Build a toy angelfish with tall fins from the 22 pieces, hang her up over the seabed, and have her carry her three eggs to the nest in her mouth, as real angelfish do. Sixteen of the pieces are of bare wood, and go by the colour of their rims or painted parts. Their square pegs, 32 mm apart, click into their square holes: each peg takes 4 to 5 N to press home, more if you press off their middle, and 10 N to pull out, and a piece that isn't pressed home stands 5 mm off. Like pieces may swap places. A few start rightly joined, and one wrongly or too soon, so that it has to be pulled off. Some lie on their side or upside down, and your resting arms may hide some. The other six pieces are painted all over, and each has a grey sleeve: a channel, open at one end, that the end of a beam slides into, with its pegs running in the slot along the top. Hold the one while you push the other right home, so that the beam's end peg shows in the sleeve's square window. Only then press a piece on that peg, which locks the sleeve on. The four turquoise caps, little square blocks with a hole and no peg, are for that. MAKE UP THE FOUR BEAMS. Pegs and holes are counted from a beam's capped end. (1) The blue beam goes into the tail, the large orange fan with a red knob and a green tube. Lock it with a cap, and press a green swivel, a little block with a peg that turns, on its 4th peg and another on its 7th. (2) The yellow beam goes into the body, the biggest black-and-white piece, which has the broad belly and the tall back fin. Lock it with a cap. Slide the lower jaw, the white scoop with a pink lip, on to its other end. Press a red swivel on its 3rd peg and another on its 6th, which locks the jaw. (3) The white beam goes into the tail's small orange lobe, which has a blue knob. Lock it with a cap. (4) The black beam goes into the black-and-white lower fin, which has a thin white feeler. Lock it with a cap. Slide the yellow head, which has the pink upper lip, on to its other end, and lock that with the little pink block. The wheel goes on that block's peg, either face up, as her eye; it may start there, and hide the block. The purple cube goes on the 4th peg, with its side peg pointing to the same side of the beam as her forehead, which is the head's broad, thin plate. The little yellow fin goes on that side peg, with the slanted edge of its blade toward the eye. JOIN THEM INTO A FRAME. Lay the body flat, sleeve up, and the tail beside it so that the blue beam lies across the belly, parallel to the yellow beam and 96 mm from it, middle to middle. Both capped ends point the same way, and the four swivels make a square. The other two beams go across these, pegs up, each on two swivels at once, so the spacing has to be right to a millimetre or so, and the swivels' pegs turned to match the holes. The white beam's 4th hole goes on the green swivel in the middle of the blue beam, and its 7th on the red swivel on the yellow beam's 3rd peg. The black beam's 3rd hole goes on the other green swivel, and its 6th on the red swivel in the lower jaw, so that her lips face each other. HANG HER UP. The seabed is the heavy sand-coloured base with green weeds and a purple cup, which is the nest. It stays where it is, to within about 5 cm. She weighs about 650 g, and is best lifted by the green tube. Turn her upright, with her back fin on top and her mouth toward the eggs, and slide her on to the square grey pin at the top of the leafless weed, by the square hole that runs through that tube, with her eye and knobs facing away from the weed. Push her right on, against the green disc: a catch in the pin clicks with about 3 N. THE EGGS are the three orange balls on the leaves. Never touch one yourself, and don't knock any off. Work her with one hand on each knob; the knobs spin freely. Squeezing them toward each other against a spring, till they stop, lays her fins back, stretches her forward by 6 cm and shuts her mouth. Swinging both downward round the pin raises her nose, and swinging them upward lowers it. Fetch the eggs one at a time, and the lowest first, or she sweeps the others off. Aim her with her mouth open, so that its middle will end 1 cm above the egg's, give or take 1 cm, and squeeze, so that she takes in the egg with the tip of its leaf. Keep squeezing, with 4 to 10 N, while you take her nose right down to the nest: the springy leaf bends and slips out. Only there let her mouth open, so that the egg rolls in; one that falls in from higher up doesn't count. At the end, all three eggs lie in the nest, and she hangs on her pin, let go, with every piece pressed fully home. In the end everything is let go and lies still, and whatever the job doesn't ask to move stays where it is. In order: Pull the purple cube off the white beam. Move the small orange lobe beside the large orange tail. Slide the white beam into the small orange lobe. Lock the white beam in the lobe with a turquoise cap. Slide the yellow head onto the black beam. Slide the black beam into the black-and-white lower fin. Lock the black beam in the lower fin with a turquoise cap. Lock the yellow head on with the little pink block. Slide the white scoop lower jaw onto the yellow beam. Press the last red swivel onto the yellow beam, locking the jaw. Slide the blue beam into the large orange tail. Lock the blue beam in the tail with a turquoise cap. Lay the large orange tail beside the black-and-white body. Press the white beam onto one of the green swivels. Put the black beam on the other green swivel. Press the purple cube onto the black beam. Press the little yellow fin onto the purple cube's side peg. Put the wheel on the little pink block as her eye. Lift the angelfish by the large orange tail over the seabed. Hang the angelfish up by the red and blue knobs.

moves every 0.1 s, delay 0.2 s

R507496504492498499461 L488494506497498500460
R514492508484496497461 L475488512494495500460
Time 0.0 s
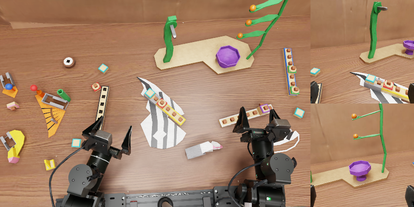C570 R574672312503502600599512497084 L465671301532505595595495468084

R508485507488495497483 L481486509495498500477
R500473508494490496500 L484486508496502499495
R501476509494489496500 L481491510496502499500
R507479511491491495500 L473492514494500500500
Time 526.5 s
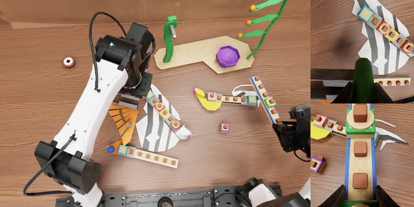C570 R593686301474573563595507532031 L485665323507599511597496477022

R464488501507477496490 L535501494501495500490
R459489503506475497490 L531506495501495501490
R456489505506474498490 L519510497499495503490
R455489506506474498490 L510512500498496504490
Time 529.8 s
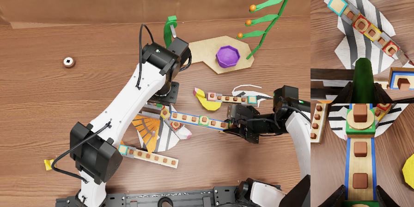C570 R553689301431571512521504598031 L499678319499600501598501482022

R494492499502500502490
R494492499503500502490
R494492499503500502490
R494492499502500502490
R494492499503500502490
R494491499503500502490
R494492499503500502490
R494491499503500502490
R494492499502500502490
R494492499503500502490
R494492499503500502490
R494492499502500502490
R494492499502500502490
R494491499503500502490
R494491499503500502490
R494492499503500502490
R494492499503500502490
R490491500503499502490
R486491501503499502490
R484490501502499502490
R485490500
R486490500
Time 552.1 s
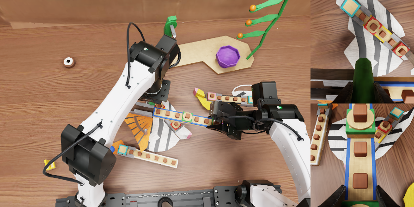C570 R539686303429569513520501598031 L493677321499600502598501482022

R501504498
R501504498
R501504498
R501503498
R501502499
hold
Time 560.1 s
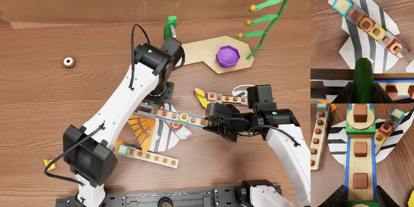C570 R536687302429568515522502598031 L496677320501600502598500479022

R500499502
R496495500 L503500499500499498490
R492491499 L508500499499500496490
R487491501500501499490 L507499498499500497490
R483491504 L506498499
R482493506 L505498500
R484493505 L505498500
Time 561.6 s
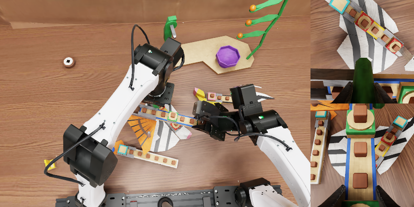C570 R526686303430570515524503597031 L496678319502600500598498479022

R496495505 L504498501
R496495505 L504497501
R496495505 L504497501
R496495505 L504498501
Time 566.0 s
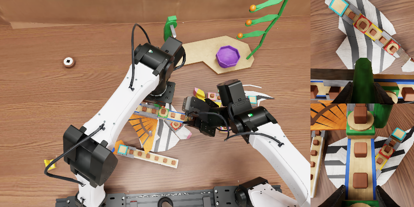C570 R519685306430570516523500597031 L497677319502600502598498479022

R492501501 L503501497499500498490
R494502500499500500490 L500502498499500500490
R495503500 L498502498
R496504499498500499490 L497502498499500501490
R496504499 L497502498
R496504500 L497502498
R496504500 L497502498
R496504500 L497502498
R496504500 L497502498
R496504500 L497502498
R497504499 L498502498
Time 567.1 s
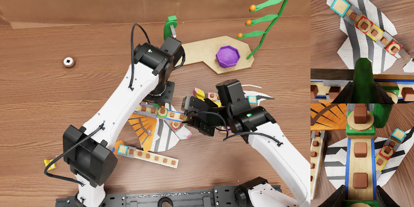C570 R519685306430569516523501597031 L496677320502600502598498479022

R498504499 L499502498
R499503499 L499502498
R499503499 L500502498
R499503499 L500502498
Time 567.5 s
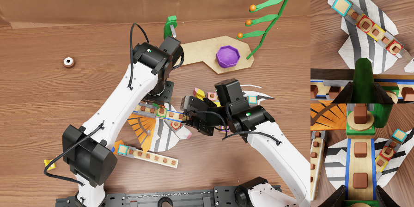C570 R518685306430569515523501597033 L496677320502600501598498479022

R499503499 L500502498
R499503499 L500502498
R499503499 L500502498
R499503499 L500502498
R499503499 L500502498
R499503499 L500502498
R499503499499501499528 L500501498
R499503499499501499528 L500501498
R500503499499501499522 L500502499
R507509499498502497500 L493502503501499503490
R508511500499503496500 L489502506502498505490
R508511500499503496500 L488502507503498505490
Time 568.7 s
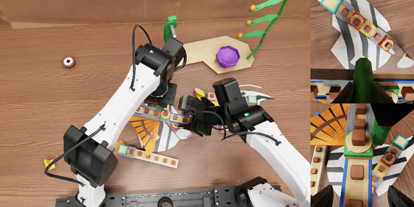C570 R516683306428567515521501598058 L499677318506600499597494478022

R509511500499503496500 L488502507503498505490
R509512499498503496500 L488502507503498505490
R509512499498503496500 L488502507503498505490
R509512499498503496500 L488502507503498505490
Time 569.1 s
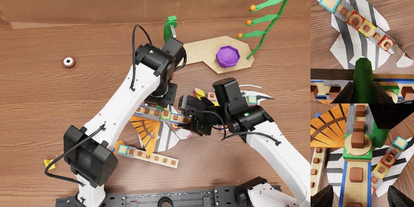C570 R516683306427567515521501598058 L499677317506600499597494478022

R509512499498503495500 L488502507503498505490
R509512499498503495500 L489502506503498505490
R509512499498503495500 L490501506503499504490
R509512499498503495500 L492500505502499503490
R509512499498503495500 L494499504502499502490
R508511499498503496500 L494499504
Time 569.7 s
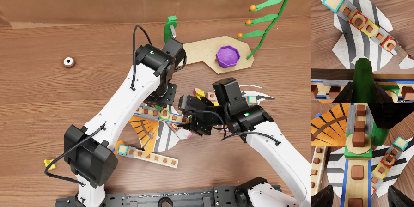C570 R516683307428568515521500598058 L498677318504600499598496478022

R507510498498502497500 L494499503
R506509498498501498500 L494499503
R505508497 L494499503
R504508496 L495498504
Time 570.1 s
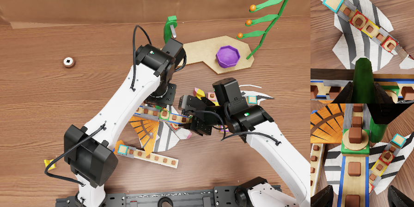C570 R517683307429569516522500598058 L498678318504600499598496478022

R504508496 L495498504
R504508497 L495498504
R504508497 L495497504
R504508497 L495498504
R504508496 L495497504
R504508496 L495498504
R504508497 L495498504
R504508497 L495497504
R504508497 L495498504
R504508497 L495498504
R504508497 L495498504
R504507497 L495498504
R503506498 L495497504
R502504498 L495498503
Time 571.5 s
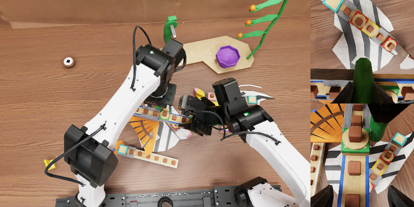C570 R517684306430569515522501598058 L498678318504600499598496478022

R502504499 L496498503
R502503499 L497498502
R502503499 L497498502
R502503499 L497497502
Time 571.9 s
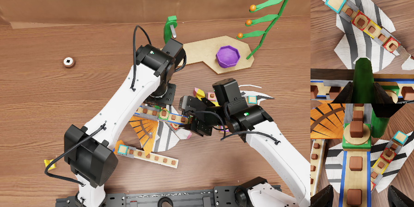C570 R517685306430570515522501598058 L498678318503600500598497478022

R502503498 L497498502
R501503498 L497498502
R501503498 L497498502
R501502499 L497498502
L497498502
L497498502
L498498502
L499498501
L499498500
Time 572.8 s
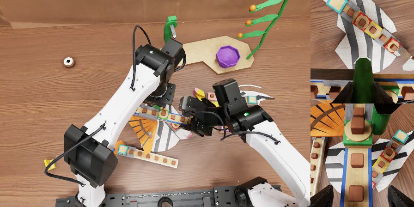C570 R517685306430570515522501598058 L497678318502600500598498479022

L500498500
L500498500
L500498500
L500498500
L500498500
L500498500
L500498500
L500498500
R505485501501502500500 L500498500
R511471501503503501500 L500498500
R513456505507504502500 L500498500
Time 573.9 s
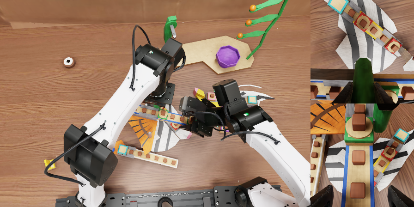C570 R519686304432572513524505597058 L497678319502600500598498479022

R516453510509510503500 L500498500
R522461509507516502500 L500498500
R527477504502521500500 L487492503500496500490
R529485502499523499500 L473486506500492500490
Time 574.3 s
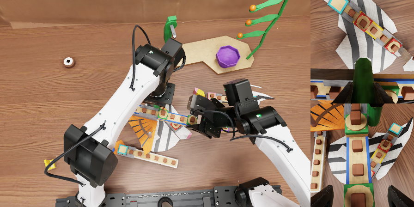C570 R525679305433571521532502595058 L497678319502600500598498479022

R522492501498519500500 L474485507501492500490
R520499499496517499500 L471486507501492500490
R520502498496517499500 L469490506501492499490
R523502497496518499500 L462493507501490499490
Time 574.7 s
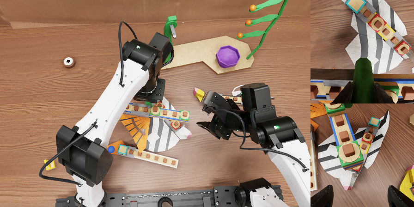C570 R534676305440573534552503586058 L487675322501600501599499490022

R517500498497514499500 L470496503500493500490
R517500498497514499500 L471499501499494500490
R519501498497515499500 L468502501498493500490
R523501497497517499500 L460502503498491500490
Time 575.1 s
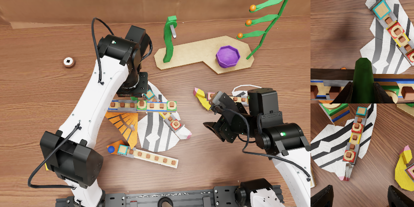C570 R539677305446575539562504578058 L476673324501600503600499501022

R517500498498513499500 L471501502499494500490
R517501498498514499500 L473500502499495500490
R519501497497515499500 L470501503499494500490
R523502496496517499500 L462501504499491500490
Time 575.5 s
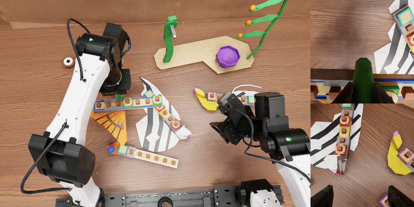C570 R546678304454577544574506567058 L463673326500600502599499513022

R517500498498514499500 L471501502499494500490
R517499499498514499500 L473501502499495500490
R519498498498515499500 L470501503499494500490
R523498498498517499500 L462501506499492500490
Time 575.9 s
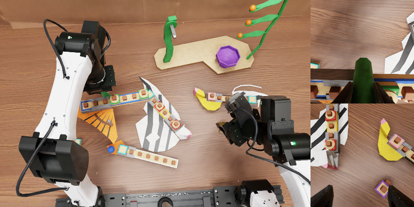C570 R552679303462580547583507556058 L451673327500600502597500525022

R517497499500513499500 L472501505499494500490
R517496499500514499500 L473501508499495500490
R519497498499515498500 L470503510499494499490
R523498497498518498500 L462505511498491499490
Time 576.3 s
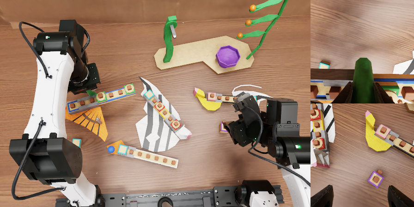C570 R557679303469581550589506545058 L441672328499600504594500534022

R518497499499514499500 L472509508496494499490
R519496499499514499500 L474512508496495499490
R520496499499515498500 L471513510496494499490
R523495499499517498500 L462514511497491499490
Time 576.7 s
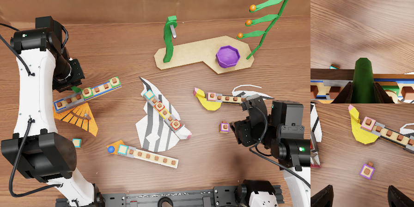C570 R563680302479584551595506530058 L428672331498600505589499545022

R518493500501514498500 L471514508496494499490
R519492500501514498500 L478523507496494499490
R521492500501515498500 L481532508497493499490
R525493500500518498500 L477541508497490499490
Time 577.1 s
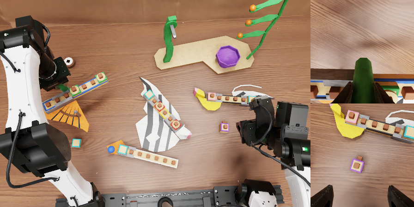C570 R568681301486585550598505518058 L418674332498600504585500553022

R518492501501513498500 L483538502494492498490
R516495501501514498500 L493545497493491497490
R515499502500515497500 L499550498494491498490
R517503501500518497500 L502555497494488498490
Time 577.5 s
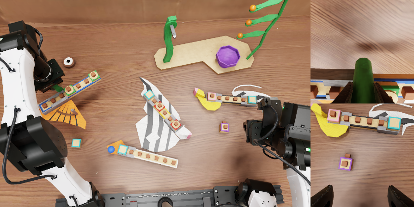C570 R574682300496587550600503503058 L411684334497600505579499562022

R514503502500515498500 L502541495494491498490
R510501501500510498500 L502540495494490498490
R506498503501506499500 L502542496495491499490
R504498503502504499500 L502544495495491499490
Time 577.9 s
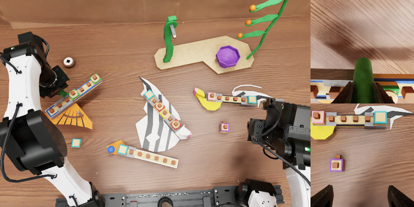C570 R577683300503587548600502491058 L411693335497600505573499568022

R502497503502503499500 L503536493493493498490
R502497503 L503531494494496498490
R502497503 L502529496495498499490
R501497503 L503530495495499499490
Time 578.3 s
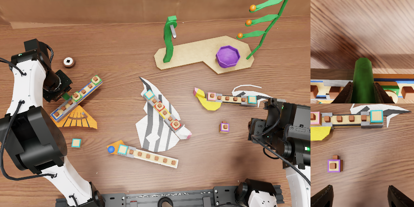C570 R578683300504588548599502489058 L411700335497600505568499574022

R501497503 L503530494494499498490
R501497503 L503529494494500498490
R501497503 L503528494494500498490
R501497503 L503526494494500498490
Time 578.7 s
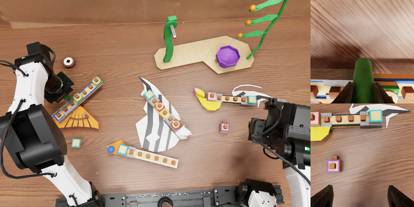C570 R578683300504588548599502489058 L411705335497600505567499574022

R501497503 L503526494494500498490
R501497503 L503526494495500498490
R501497503 L503524494495500498490
R500497503 L504521493494500498490
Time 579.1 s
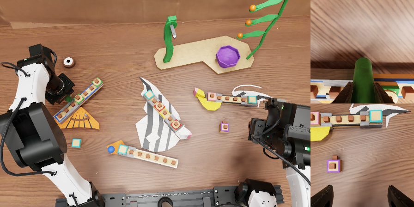C570 R578683300504587548599501488058 L411707335497600505567499574022

R500498502 L503519494494500498490
R500498501 L503518494495500498490
L503517494495500499490
R499498501 L503517494495500499490
